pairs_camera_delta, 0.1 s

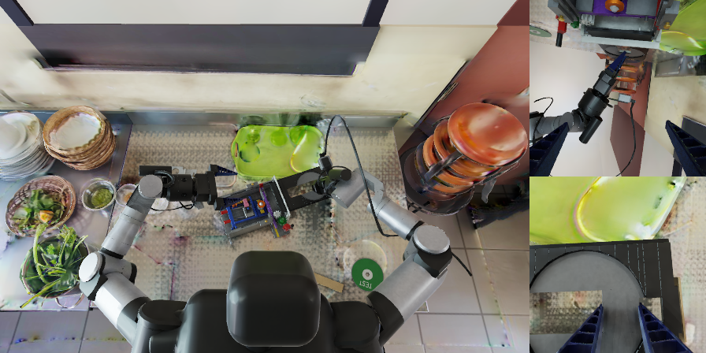R 222 25 1202, -19 -8 98, 94 -29 16, 36. L -94 35 1035, 91 3 42, -23 -82 53, 102. Camera 1171, 2 -41 -91

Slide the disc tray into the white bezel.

R: position x=-7 y=+2 z=+0 rotation rx=+0.0 ry=-0.2 rz=-0.1 grip=-36 | L: position x=+0 y=+0 z=+0 grip=+1
